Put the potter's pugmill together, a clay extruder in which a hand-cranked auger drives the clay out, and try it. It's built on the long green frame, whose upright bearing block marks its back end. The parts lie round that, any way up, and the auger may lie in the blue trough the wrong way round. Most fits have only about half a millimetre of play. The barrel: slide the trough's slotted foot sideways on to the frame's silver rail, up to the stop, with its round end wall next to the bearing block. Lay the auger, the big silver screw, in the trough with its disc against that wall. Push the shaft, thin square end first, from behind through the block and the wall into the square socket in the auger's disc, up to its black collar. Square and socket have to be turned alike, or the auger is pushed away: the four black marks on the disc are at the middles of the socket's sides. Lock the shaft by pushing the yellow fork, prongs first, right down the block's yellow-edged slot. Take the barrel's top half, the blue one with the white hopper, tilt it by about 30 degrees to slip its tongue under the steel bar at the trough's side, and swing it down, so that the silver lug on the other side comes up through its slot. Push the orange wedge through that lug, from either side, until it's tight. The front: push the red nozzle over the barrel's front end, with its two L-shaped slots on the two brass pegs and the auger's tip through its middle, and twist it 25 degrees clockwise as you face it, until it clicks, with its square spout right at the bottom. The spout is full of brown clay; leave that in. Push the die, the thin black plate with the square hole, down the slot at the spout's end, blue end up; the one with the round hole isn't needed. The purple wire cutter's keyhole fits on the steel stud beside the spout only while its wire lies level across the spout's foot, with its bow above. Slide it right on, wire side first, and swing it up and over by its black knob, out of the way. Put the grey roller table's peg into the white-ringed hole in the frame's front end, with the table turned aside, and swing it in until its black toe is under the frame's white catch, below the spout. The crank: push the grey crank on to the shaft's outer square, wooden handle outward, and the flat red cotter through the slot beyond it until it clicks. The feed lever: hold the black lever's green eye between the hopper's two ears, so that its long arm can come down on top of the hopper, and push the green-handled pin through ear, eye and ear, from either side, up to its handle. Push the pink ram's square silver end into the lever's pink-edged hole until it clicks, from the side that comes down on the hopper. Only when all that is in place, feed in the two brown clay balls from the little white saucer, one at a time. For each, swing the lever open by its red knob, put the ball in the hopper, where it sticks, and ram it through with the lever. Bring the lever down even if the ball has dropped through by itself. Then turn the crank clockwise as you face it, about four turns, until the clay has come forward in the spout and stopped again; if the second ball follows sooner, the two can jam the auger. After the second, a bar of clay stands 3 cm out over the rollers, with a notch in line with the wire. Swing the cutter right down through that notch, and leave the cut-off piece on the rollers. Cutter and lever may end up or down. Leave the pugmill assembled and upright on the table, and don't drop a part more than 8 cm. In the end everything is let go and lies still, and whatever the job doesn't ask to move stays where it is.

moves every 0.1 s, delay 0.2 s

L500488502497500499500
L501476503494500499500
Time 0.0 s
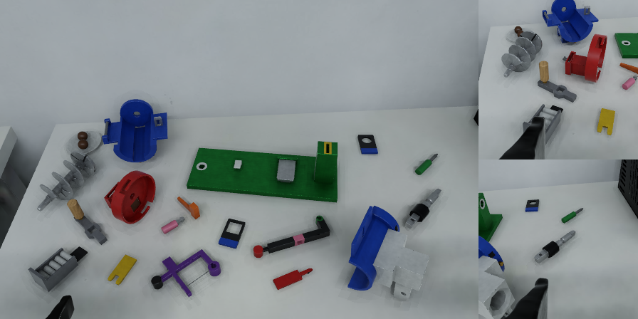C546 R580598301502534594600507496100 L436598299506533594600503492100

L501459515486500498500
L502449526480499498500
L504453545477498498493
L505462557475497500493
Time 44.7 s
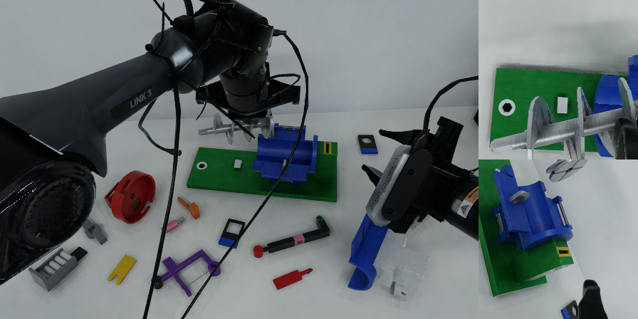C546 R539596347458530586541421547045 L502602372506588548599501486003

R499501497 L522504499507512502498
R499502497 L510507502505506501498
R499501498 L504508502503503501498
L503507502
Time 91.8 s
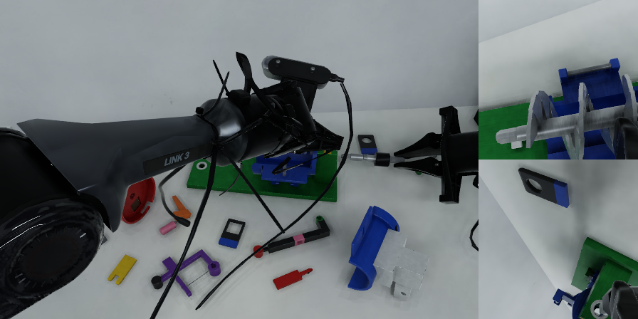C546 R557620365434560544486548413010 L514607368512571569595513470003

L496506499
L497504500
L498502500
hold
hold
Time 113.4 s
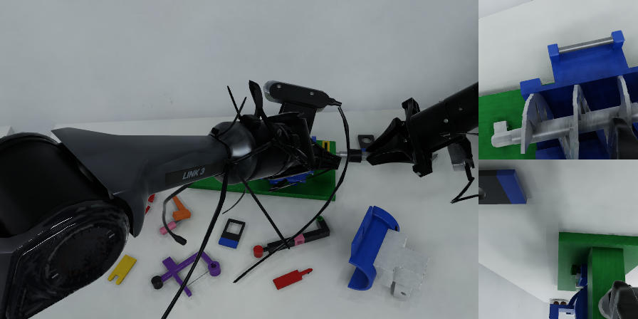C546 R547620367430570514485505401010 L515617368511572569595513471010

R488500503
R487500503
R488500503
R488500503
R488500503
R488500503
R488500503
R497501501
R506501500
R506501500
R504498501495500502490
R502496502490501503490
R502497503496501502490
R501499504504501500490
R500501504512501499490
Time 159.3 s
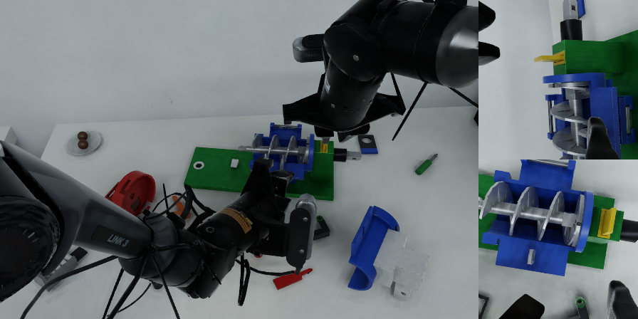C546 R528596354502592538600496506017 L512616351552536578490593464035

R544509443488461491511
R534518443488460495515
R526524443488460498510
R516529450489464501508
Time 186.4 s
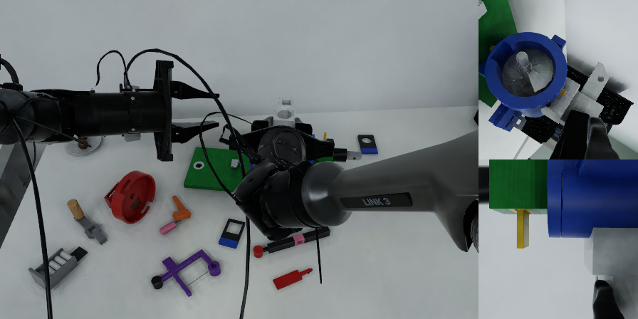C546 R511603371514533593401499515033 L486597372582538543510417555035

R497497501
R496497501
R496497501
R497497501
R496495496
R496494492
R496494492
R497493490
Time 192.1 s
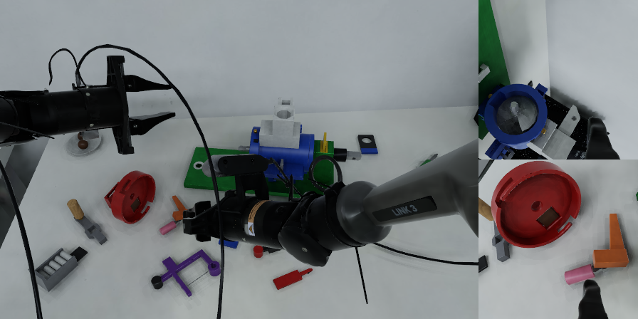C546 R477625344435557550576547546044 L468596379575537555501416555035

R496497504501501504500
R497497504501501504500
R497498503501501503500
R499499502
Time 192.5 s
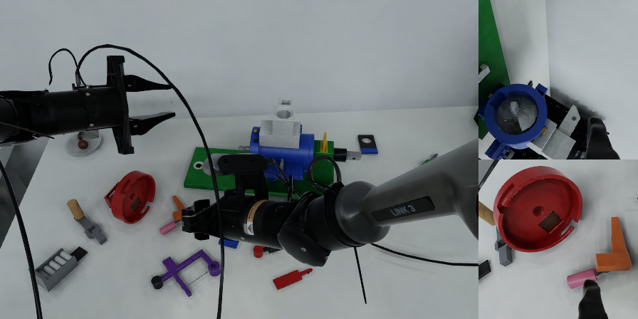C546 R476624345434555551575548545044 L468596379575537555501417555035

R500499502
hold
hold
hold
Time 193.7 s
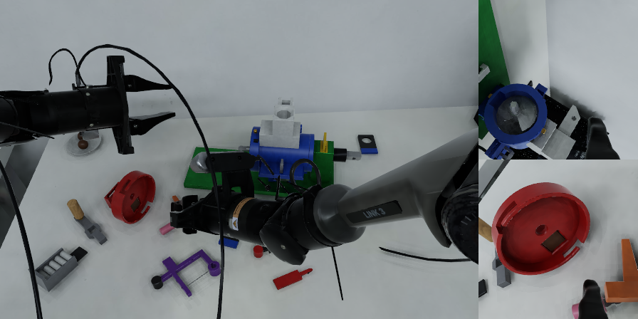C546 R471626349434552554575546548044 L468596379575537555501417555035

R495509503
R498507501
R498507501
R497507502
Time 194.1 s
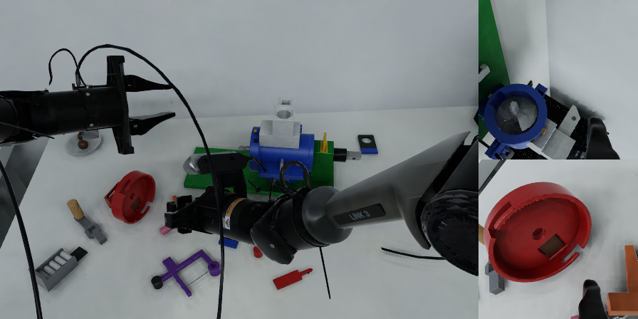C546 R469628351434552555576544548044 L468596379575537555501417555035

R497506501
R499505499
R501504498
R501504498
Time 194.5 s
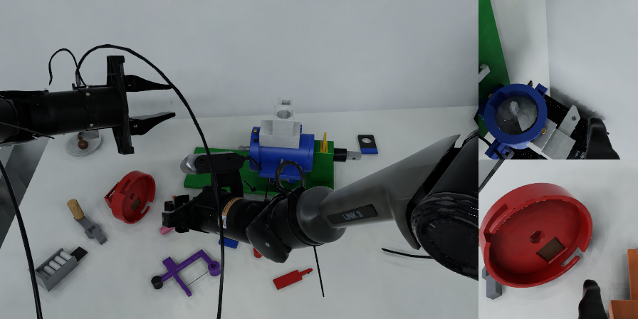C546 R468629352435552555576544548044 L468596379575537555501417555035

R501504498
R501504498
R501503498
R500502499
R500501499
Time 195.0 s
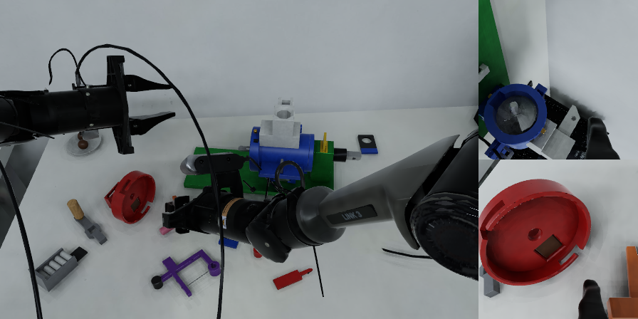C546 R468630352435553555576544548044 L468596379575537555501416555035

hold
R500500499500500500460
R500500499500500500460
R500500500500500500470
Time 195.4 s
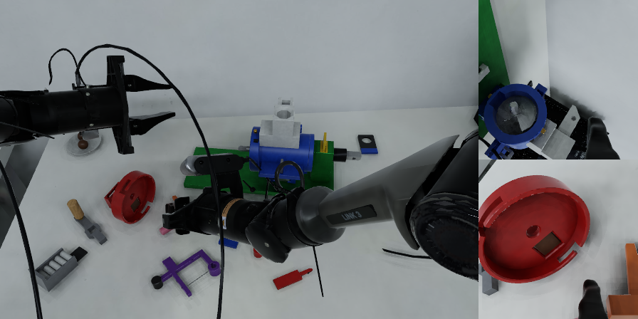C546 R468630352435553554576544548037 L468596379575537555501416555035

R500500500500500500489
hold
hold
hold
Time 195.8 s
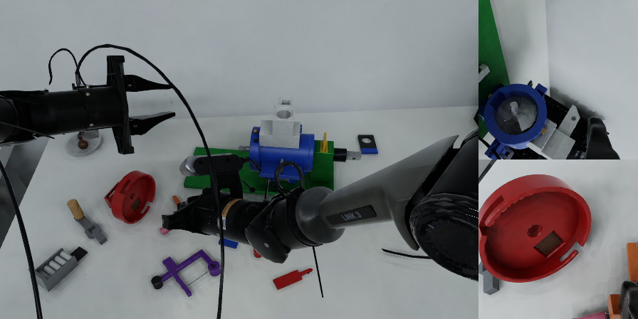C546 R468630352435553554576544548000 L468596379575537555501416555035

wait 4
R505496496 L504504498499505505500
R510492492 L507508496499509509500
R517487485 L510514483503516519500
R521480482 L511519471507522526500
R530468491505500495500 L511520463512526531500
R538459501508501488500 L508516462516528533500
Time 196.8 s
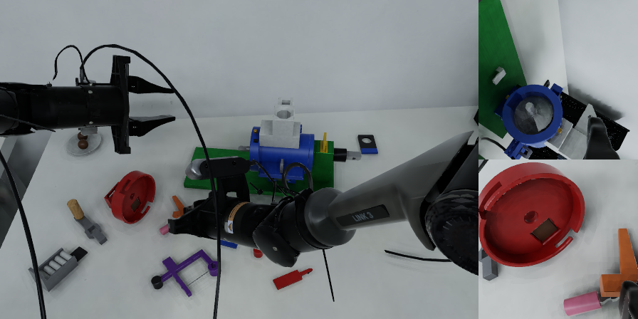C546 R472629348436556553577543547000 L468599377575546548516417554035

R551456506508499482500 L505515464518528533500
R563459507504499478500 L501518466519528532500
R572467505500497477514 L500519470519529531500
R574473503497496476508 L499518473519530531500
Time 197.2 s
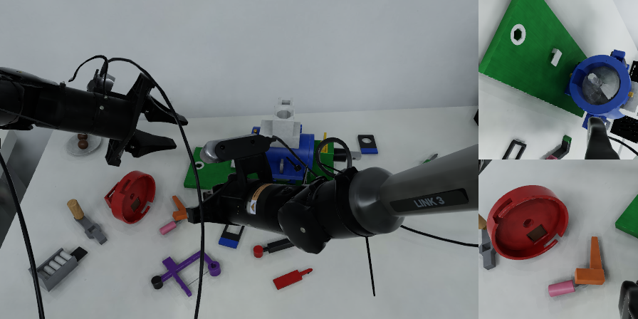C546 R483616347442559557581529552000 L471604366570563534556423529035

R576478502495494476512 L498517477519530530495
R577482501494492476506 L498517479518531530495
R565484501494486479515 L498517481517531529495
R552483501493482485511 L497517484517532529500
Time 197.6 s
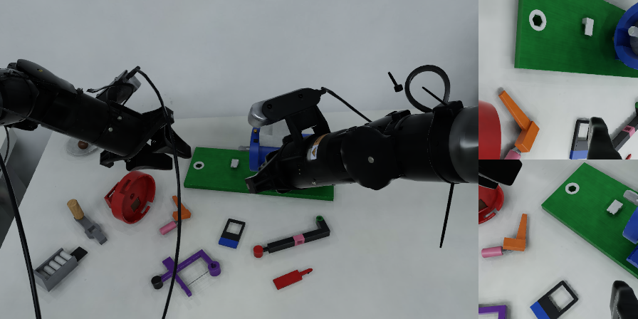C546 R506606350457573552583510555012 L471609357558578525581443491033

R541486505493477491516 L496518485516533528500
R536489509493473494511 L494518486515533528500
R529494514496470499516 L492518487515534527500
R523502517497468502511 L490517488514535526500
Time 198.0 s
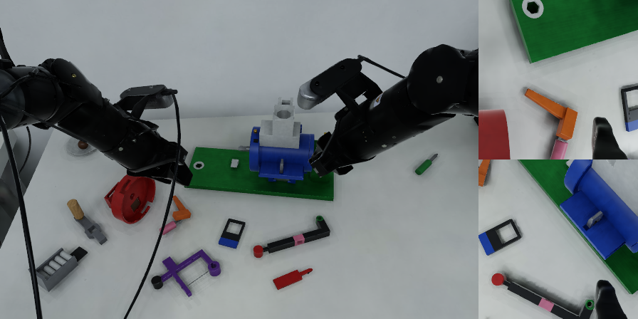C546 R524601352461584538571501570032 L471614352541589521584472453029

R516509521500467507511 L488515490513534522500
R512512523503466512506 L488513493511531518500
R506516525506470515500 L490509496509524513500
R502519525508474516500 L493506498507518509500
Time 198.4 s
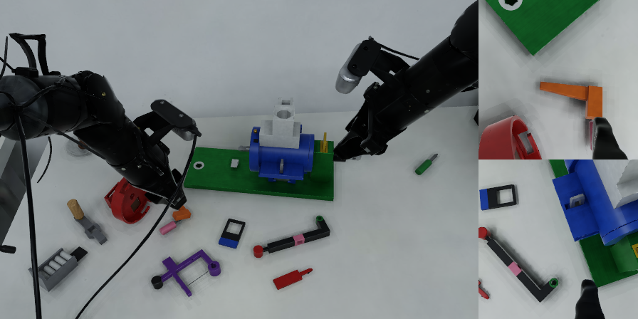C546 R532602359449583521543504590048 L468620348525595519563499422029

R498518519507483513500 L496503499505510505500
R496515514505490509500 L498501499504505503500
R496507507502495506500 L499500500503503502500
R497501503500498504500 L500499500502502501500
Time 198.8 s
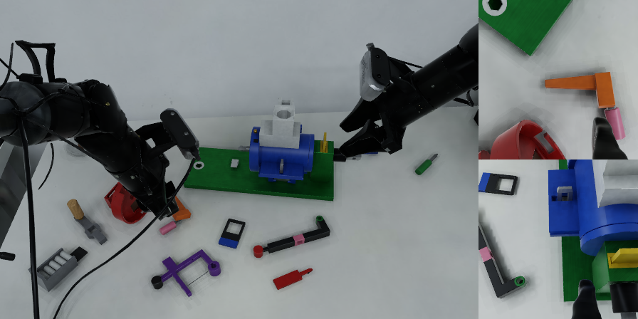C546 R534610367433574512518501598050 L465622347521596520547508412029

R499498501
R500497500
R500498499
R500498499
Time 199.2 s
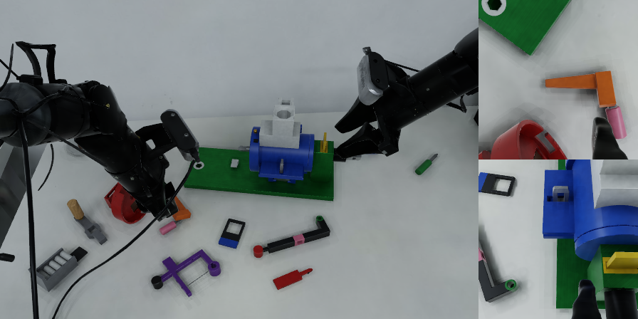C546 R533611369431572511516500599050 L465622347521596520546509412029

hold
hold
hold
hold
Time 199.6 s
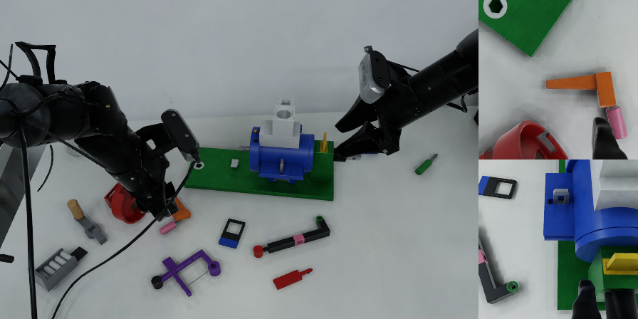C546 R533611368430571510516501599050 L465622347521596521545510412029

hold
L502508502500500501500
L503515504
L503515504
L503518503500500502495
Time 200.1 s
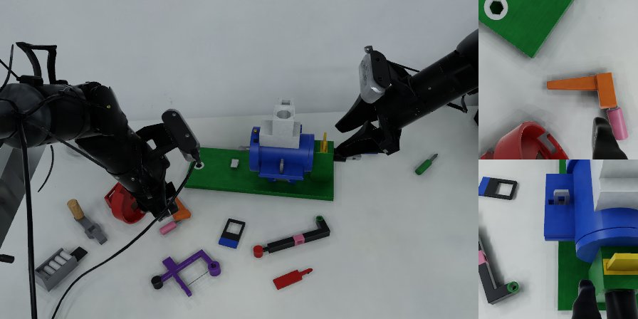C546 R533611368430570510516501599050 L466622348520595522545511411029

L503518502499501503495
L503518502499501503500
L502516502
L501513503
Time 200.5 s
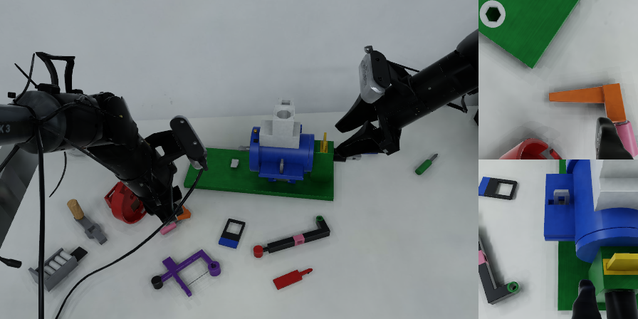C546 R533610368430570510516501599050 L467626349519596523543513411025

L502512504
L501509503
L502509503
L502510503
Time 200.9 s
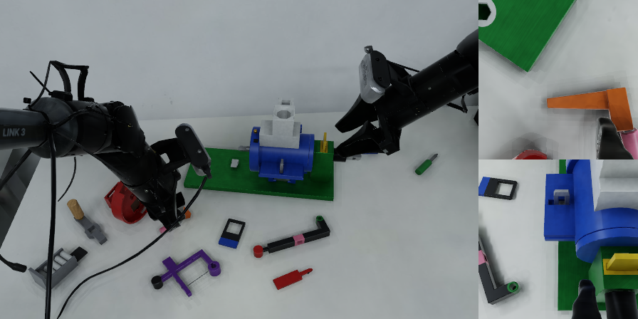C546 R533610368430570510516501599050 L467630349517596522542513410025

L502508503
L502506502
L502504501
L502503501
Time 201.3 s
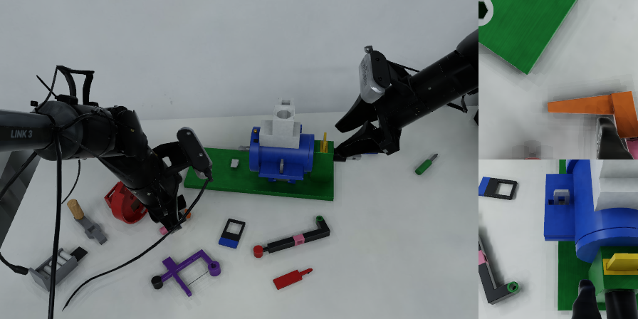C546 R533610368430570510516501599050 L467632350517596522543513410025

L502503501
L502503501
L502503501
L501501502
L501499502
L501498502
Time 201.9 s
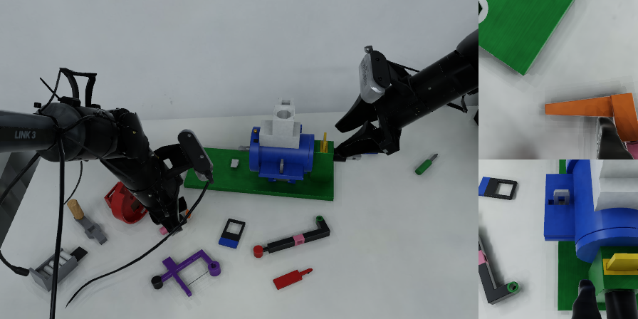C546 R533610368430570510516501599050 L467633349517596521543512410025

L500499502
hold
L500499501501500501475
L500500500500500501475
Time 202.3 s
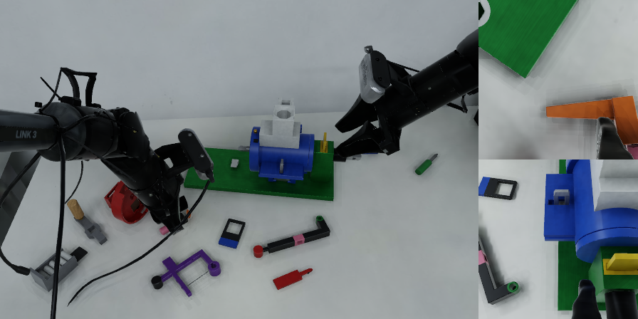C546 R533610368430570510516501599050 L467633350517596522543512411025

L500500500500500500487
L499500500500500501487
L499500500500500501487
L499500500
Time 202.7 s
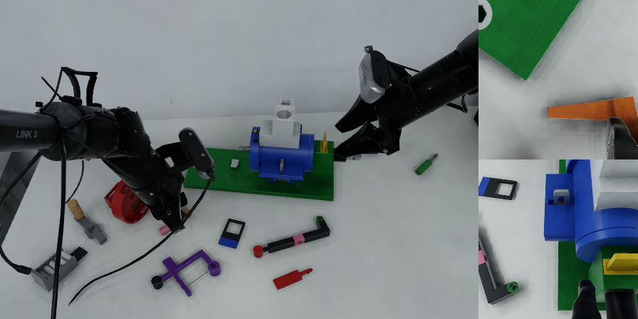C546 R533610368430570510516501599050 L468633350517596522544512411013

hold
hold
hold
hold
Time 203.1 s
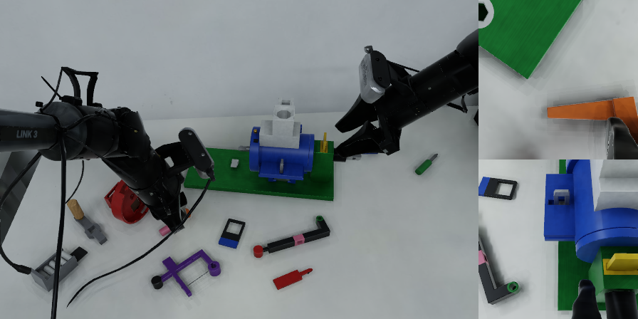C546 R533610368430570510516501599050 L468633350517596522544513411013

R501499500 L500496499
L500491499
L500484500
R500500500 L500477500
L504471500506509506490
L507469499512518512490
L510471492516528517490
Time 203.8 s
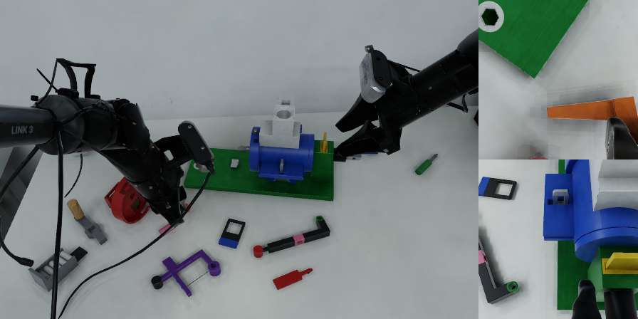C546 R533610369430570510516501599050 L468629351516596522543514411013

L510473487517533519490
L508478482517535521490
L506482481516537522490
L504485482516538522490
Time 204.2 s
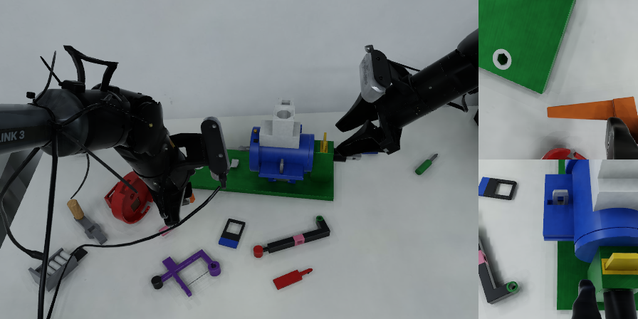C546 R533610369430570510516501599050 L471619349508594534511533406013

L503487485515538522490
L502489489515538522490
L502491493514538523490
L503493500514537524490
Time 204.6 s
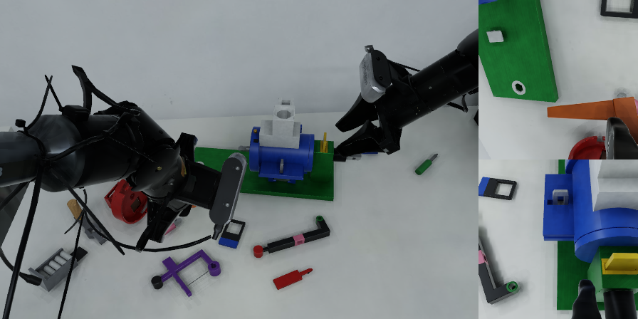C546 R533610369430570510516501599050 L474614343503588547463544418013

L504494506513537525490
L508495516514536526490
L513496523514536527490
L521498531514535528490
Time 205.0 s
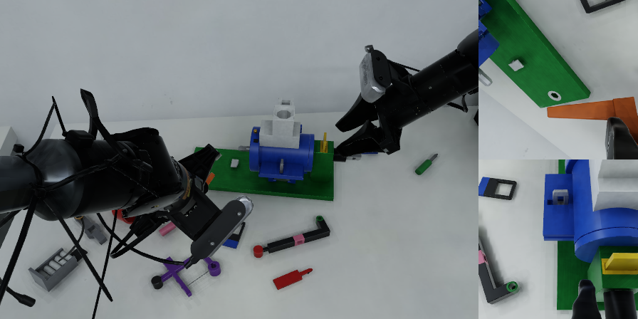C546 R533610369430570510516501599050 L475612345503581558424540448013

L529498537515535528490
L533497539514533527490
L533499537513531526490
L525500528510524522490
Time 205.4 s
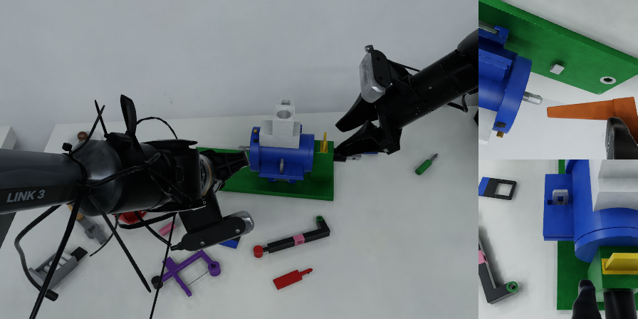C546 R533610369430570510516501599050 L482611355504573569403518487013

L517501520507518517490
L514502510504511510490
L514503504502506505490
L512504501500502503490
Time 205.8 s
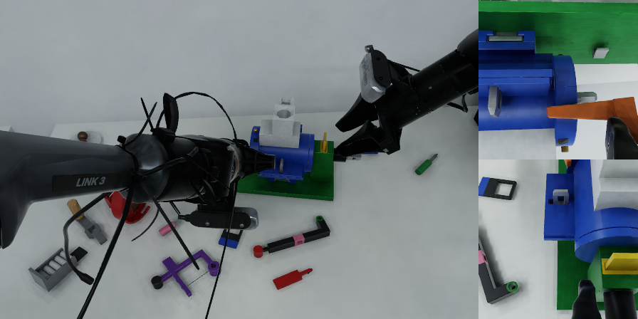C546 R533610369430570510516501599050 L491612363508567574401497514013

L510504500
L504502500
hold
L496501501
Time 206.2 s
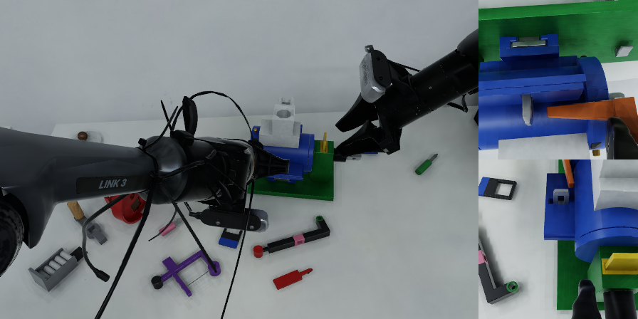C546 R533610369430570510516501599050 L496613364510567574402494519013

L496500501
L496500501
L496500501
L497500501
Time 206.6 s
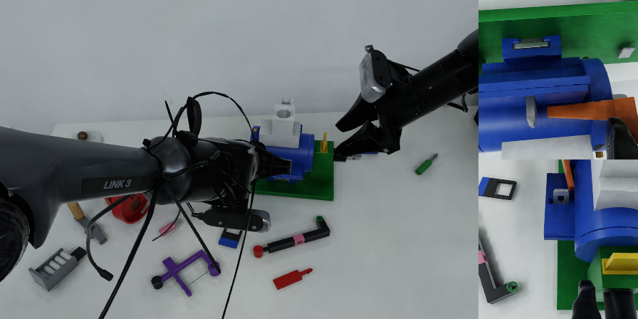C546 R533610369430570510516501599050 L497613364510567574402494518013

L498500501
L498500501
hold
R495505501 L499501500501503500490
R491509501 L500501499501506500490
R492508502 L500501498501507500490
R491508504 L500501498501508500490
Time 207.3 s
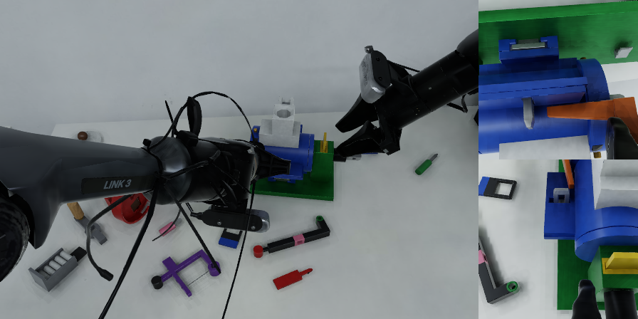C546 R533611368430570510515502599050 L496613364509567574402493519013

R492507505 L500500498501507499490
R493507505 L500501497501507499490
R493506505 L500501496500507500490
R493505505503501499490 L500501496500505500490
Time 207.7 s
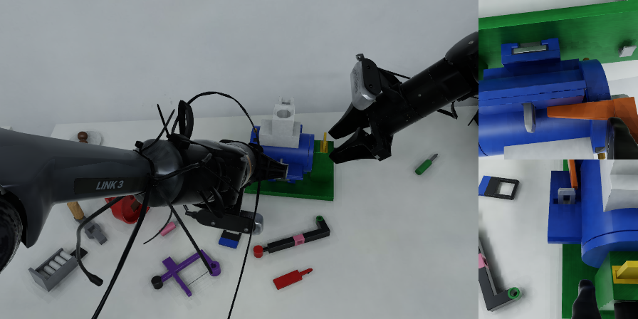C546 R530614368430571508515503599050 L496613364514566574403492525013

R493506505502501499490 L500501496499504500490
R494506505502501500494 L500501496
R496504504502501500460 L501501496
R498502505502502500460 L501501496
